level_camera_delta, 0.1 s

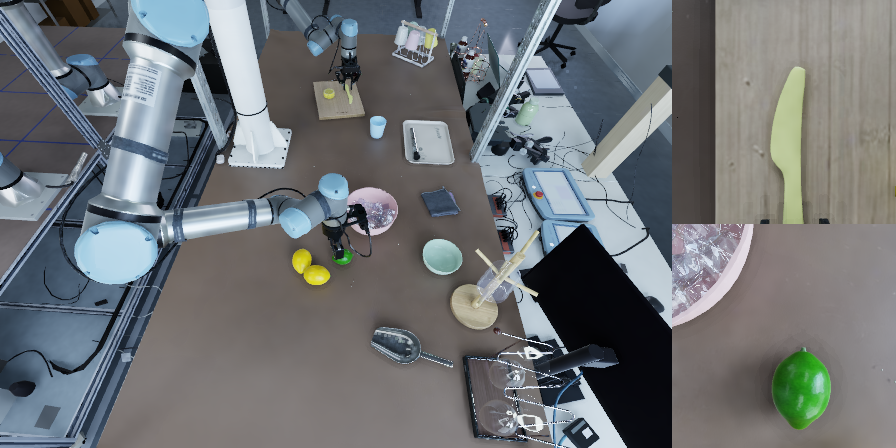R -7 901 536, 0 100 -1, 26 0 -97, 76. L 64 959 1591, 0 100 0, -99 0 -14, 37. Camera 1002, 0 82 58, 100 0 0

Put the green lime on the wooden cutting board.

R500500500500500500501 L500438531500500500499
